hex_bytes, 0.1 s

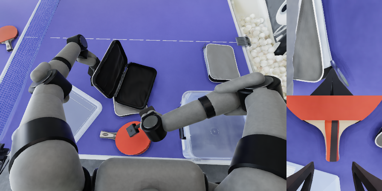R 45 685 180, 18 98 10, -47 0 88, 55. L -210 709 441, 23 97 -8, -97 23 -6, 0. Camera 775, 0 91 42, 100 0 0

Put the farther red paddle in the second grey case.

80080080080080080061E800800800800800800FFF
